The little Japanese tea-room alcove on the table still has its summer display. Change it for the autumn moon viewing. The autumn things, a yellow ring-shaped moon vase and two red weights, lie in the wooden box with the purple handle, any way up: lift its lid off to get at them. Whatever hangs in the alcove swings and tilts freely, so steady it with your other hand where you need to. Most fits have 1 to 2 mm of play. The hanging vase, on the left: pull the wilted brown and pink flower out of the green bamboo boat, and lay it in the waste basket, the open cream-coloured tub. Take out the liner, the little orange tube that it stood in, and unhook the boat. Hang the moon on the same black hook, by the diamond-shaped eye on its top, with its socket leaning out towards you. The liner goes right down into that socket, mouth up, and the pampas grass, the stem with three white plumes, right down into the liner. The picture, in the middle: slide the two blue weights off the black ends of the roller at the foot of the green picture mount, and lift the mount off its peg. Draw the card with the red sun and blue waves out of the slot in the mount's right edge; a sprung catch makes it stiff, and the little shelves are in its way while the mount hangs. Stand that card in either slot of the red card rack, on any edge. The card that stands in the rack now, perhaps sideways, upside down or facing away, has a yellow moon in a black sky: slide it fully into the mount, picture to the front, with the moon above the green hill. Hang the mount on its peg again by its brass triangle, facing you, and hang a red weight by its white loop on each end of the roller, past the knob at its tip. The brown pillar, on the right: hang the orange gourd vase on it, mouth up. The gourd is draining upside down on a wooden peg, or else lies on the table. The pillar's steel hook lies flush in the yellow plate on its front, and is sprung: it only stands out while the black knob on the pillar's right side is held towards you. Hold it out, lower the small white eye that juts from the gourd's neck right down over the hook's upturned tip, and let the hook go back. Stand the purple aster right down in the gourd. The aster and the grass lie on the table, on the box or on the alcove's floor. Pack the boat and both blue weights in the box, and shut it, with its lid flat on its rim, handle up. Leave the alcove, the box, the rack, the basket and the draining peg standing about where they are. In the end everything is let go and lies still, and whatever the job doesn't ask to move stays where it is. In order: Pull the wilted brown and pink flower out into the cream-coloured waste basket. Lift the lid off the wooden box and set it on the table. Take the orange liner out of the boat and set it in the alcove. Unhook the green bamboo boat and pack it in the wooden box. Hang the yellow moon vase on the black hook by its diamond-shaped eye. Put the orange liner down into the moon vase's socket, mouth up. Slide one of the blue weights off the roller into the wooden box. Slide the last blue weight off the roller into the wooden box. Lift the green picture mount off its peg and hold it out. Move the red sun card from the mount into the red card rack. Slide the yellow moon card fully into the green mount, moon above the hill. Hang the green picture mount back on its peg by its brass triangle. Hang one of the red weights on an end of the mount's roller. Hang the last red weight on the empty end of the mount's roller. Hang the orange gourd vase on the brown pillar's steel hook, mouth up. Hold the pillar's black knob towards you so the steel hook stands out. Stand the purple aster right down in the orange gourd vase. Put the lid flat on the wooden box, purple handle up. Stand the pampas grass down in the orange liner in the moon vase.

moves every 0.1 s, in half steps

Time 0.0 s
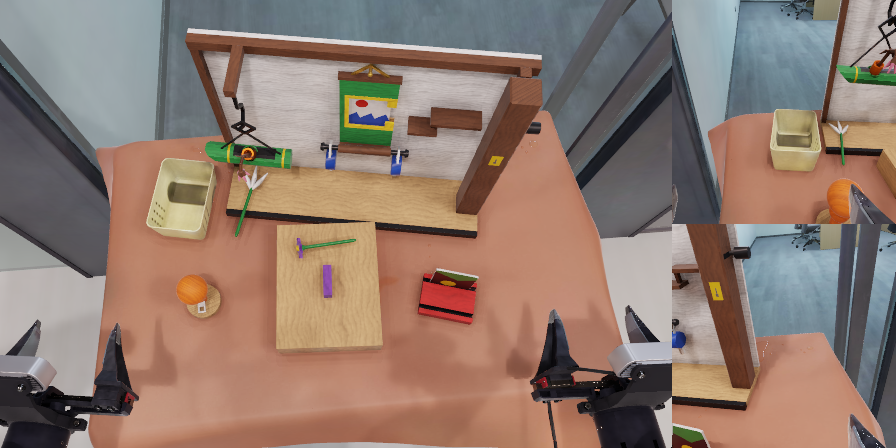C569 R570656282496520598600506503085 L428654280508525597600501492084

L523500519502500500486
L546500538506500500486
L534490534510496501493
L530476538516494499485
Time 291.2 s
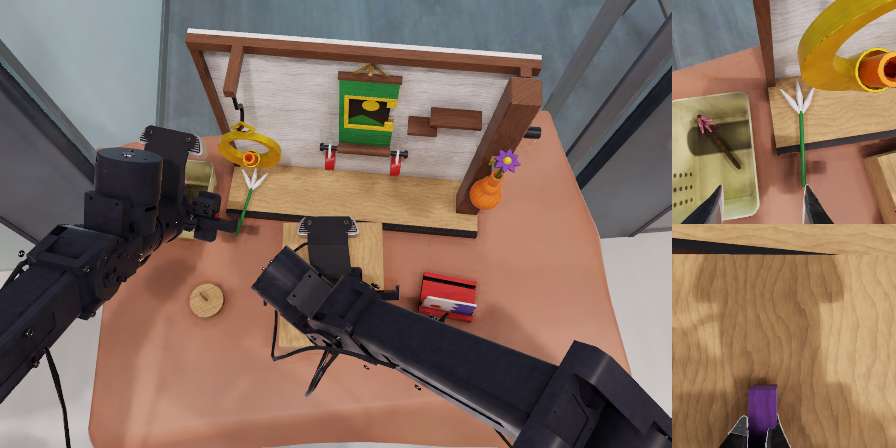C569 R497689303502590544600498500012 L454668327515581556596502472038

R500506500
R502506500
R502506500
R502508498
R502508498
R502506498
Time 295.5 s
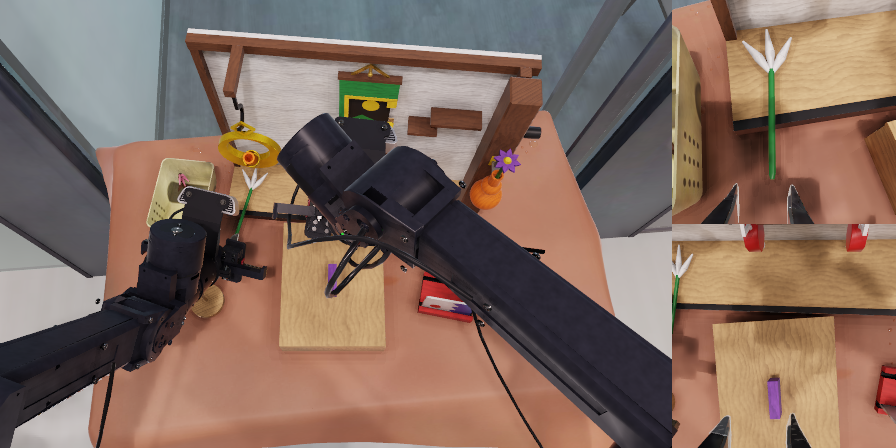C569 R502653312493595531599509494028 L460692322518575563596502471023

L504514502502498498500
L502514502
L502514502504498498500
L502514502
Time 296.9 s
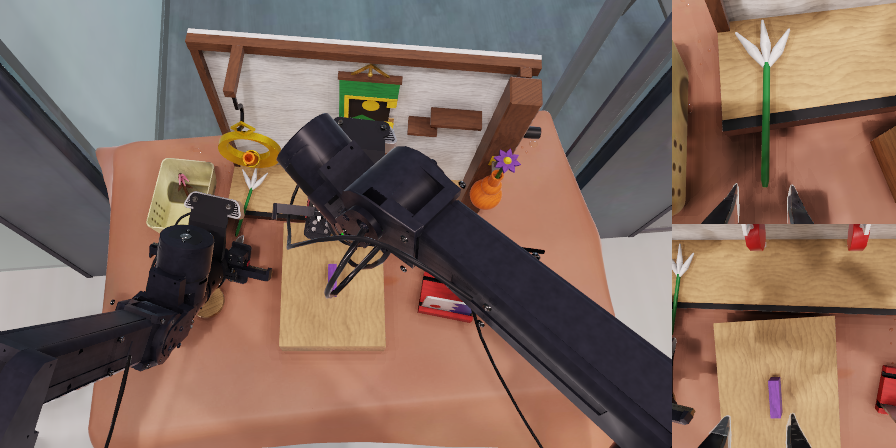C569 R502653312493595531599510494028 L461697323518574565596502472023

L505520524
L505514524
L503510520
L503510516
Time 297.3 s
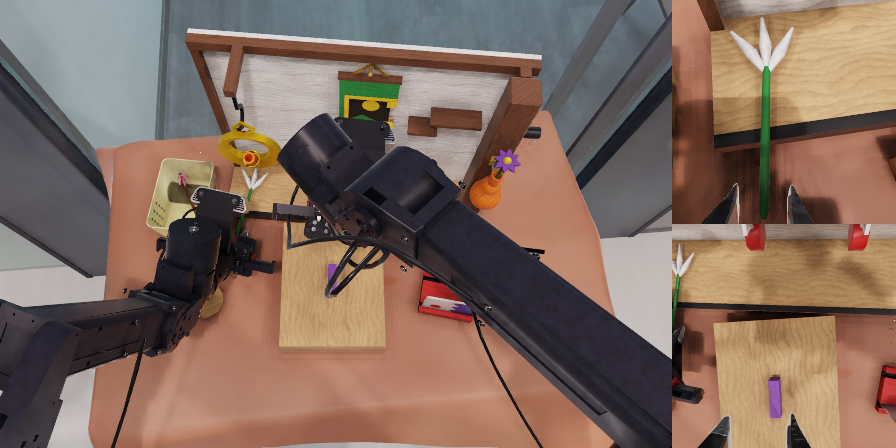C569 R502653312493595531599510494028 L462701326517574565596502472023

L501506514
L501504512
L502500508
L500500506
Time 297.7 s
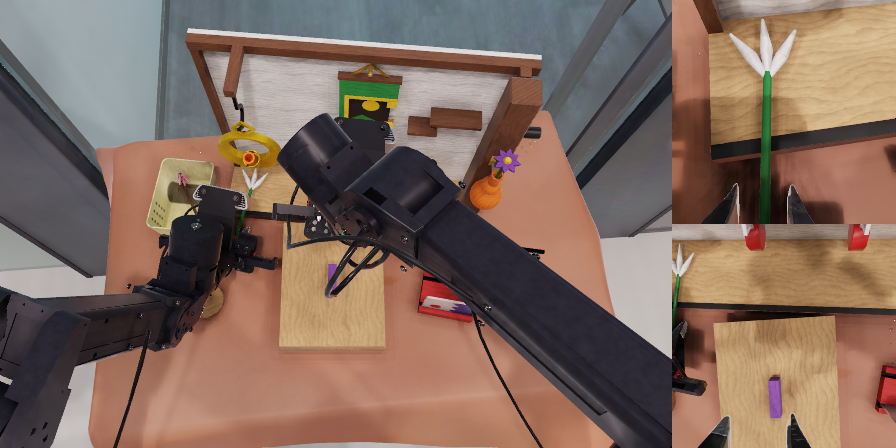C569 R502653312493595531599510494028 L462702328517574565596502472023

L500500504502502502477
L500498504502502502477
L500496504502500500491
hold
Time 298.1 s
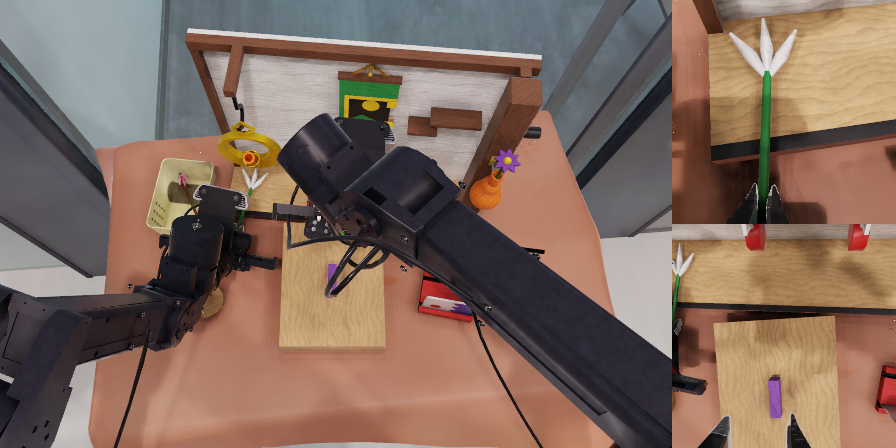C569 R502653312493595531599510494028 L462702328517574565596502472004

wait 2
L500492498
L498486494
L497476484
L493474474
L494474470
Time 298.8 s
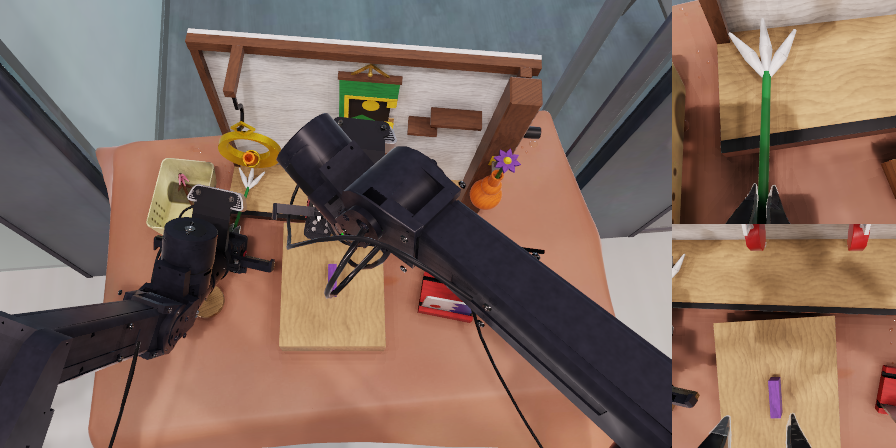C569 R502653312493595531599510494028 L461697326517573566596502472004

L494476470
L497486480
L497498488
L498504492
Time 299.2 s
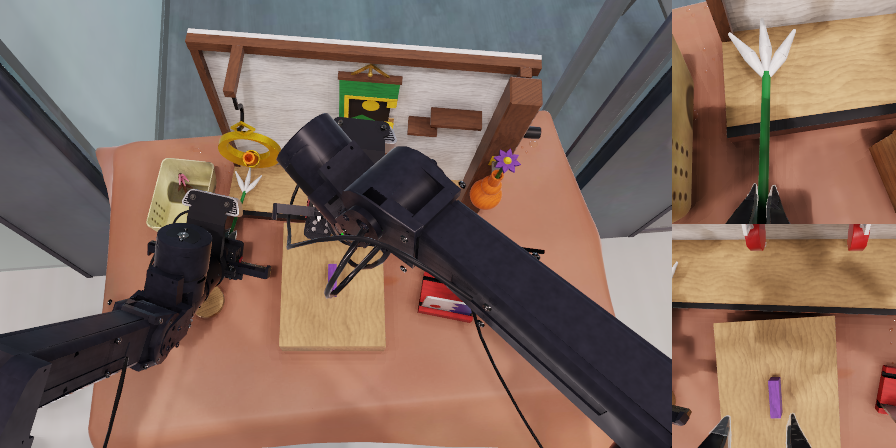C569 R502653312493595531599510494028 L461695323518573566596502472004

L498502494
hold
hold
hold
hold
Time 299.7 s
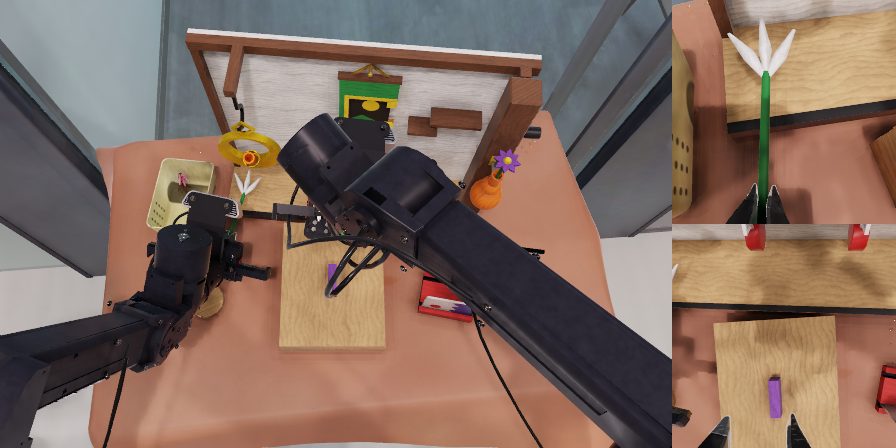C569 R502653312493595531599510494028 L461695322517574565596502472004

hold
hold
R483484487502502502500 L497476478512502497497
R467468476504502504500 L496454456526502493497
R450452465508504504494 L504434454539502490497
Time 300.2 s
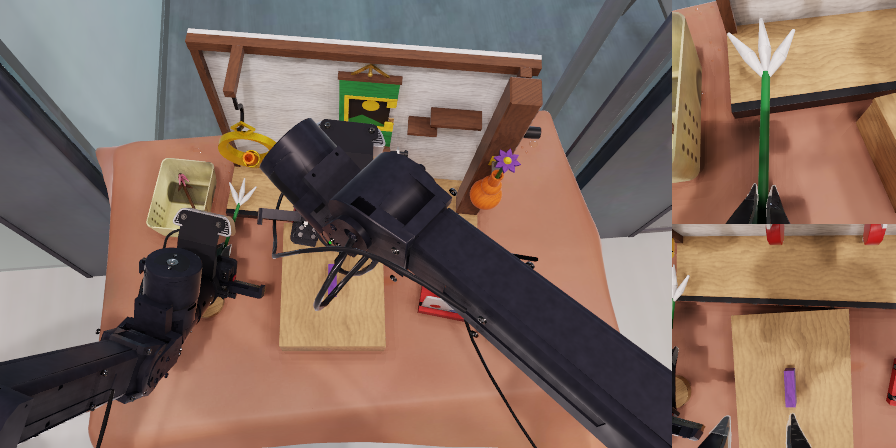C569 R498650309491595531599511495028 L460692317519570569596502472004

R448446463510508504494 L514424461543502488497
R444448461510510504495 L526420465545502486497
R444452463510510504500 L536420470543500486497
R453478480508510502500 L539422476541500486497
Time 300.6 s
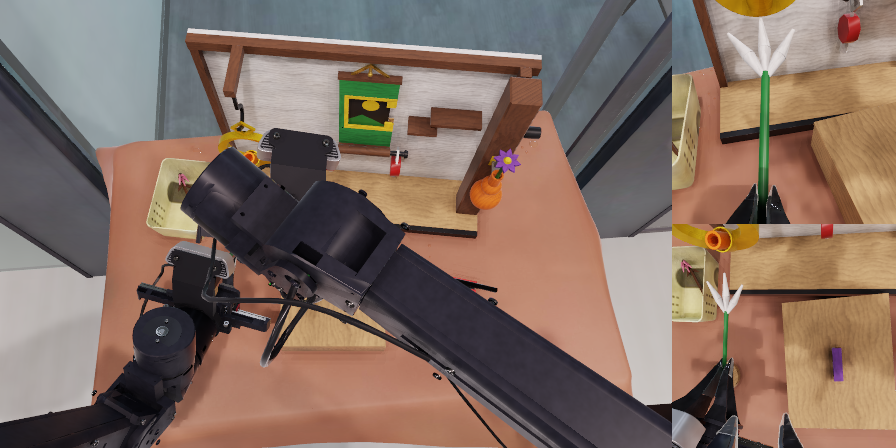C569 R486639302487592538598516493022 L464679308524549584595504470004

R462500494508508500500 L539424478539500486497
R480508505506508498500 L525446487529498489497
R496502508504506498500 L525448489526498491497
R502496504 L525452487526498491497
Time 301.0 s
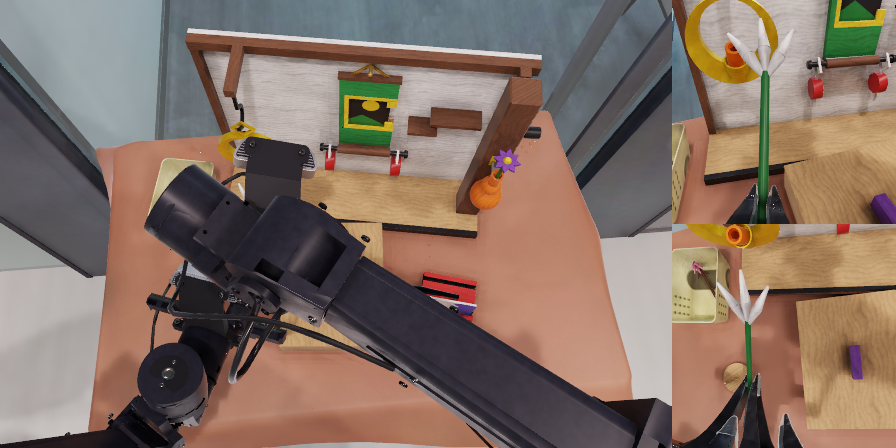C569 R480640300488591540598517491022 L471668304527530592595504470004

R504496504 L527456485524500493497
R504498504 L516468491516500495497
R504498504 L512474493514500497497
R504500504 L512478493514500497497
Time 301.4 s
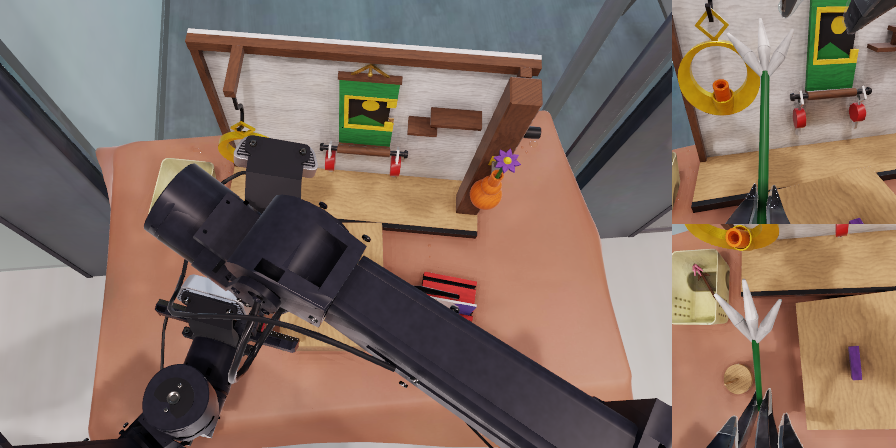C569 R480639301488591540598517491022 L475662301529518594595504470004

R502500502 L512478495512500497497
R502500502 L510480495510500497497
L510484497510500497497
L510484497510500497497
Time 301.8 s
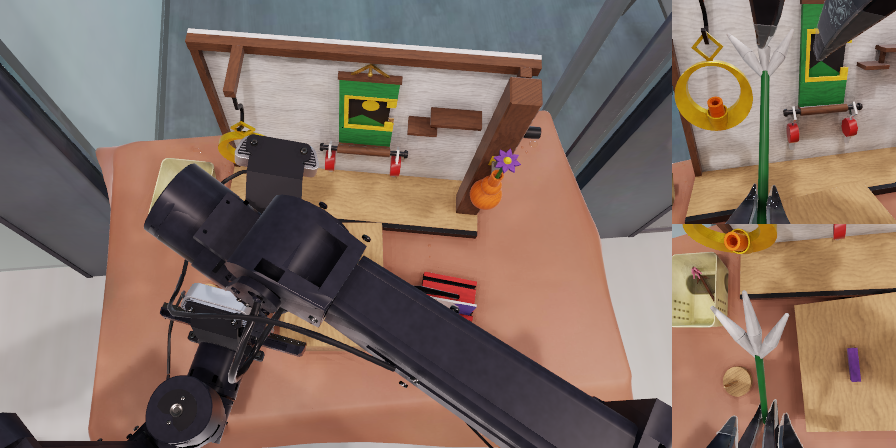C569 R480639301489590541598517490022 L477659300529511595595504471004

L508484496510500499497
L508484496508500498497
L506488498506500498497
L504494500
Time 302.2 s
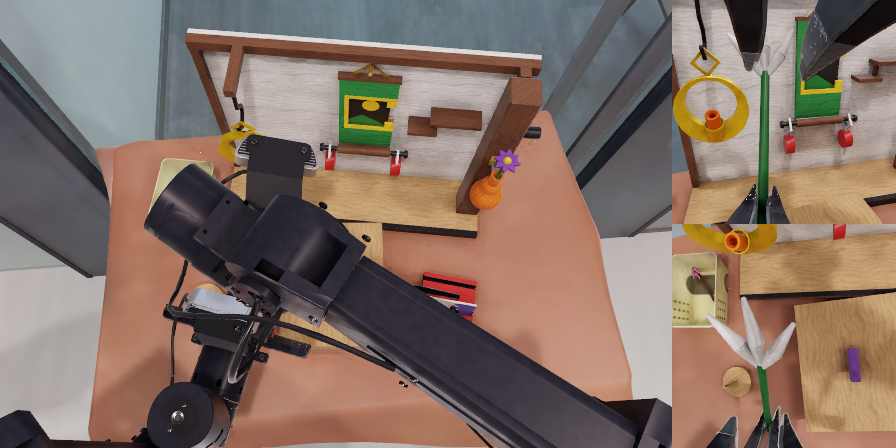C569 R480639301489590541598517490022 L478656299529507596596504471004

hold
hold
hold
hold
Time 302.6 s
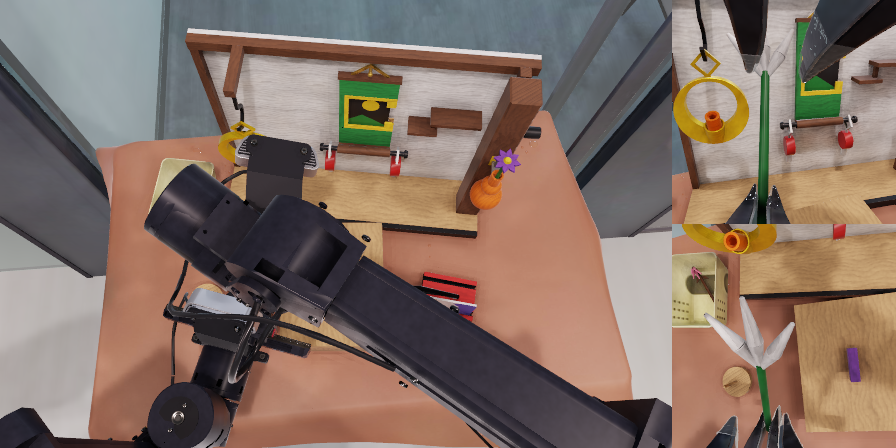C569 R480639301489590541598516490022 L478656299529506596596504471004

hold
hold
hold
R498510506498500500500
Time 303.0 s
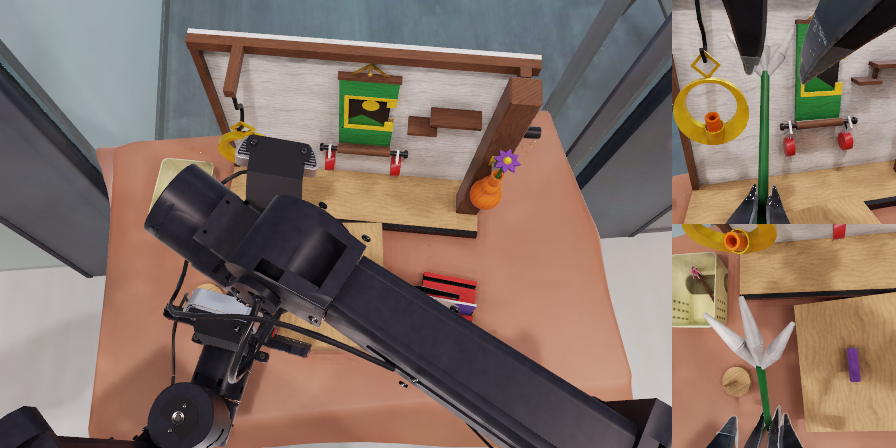C569 R480639301489590541598516490022 L478656299529506596596504471004

R495518512
R493522512496500500500
R494518510
R492514506496498502500
